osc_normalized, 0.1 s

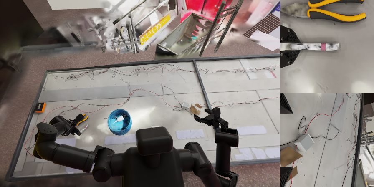R 365 -445 161, 72 31 -62, 37 -93 -2, 103. L 278 575 -10, 0 -1 -100, -67 -75 0, 14. Camera -21 60 1229, 48 -3 -88, -5 -100 1

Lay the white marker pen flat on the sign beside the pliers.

[0.000, 0.000, 0.000, 0.000, 0.000, 0.000, -1.00, 0.001, 0.007, -0.001, 0.014, -0.002, 0.000, 0.45]
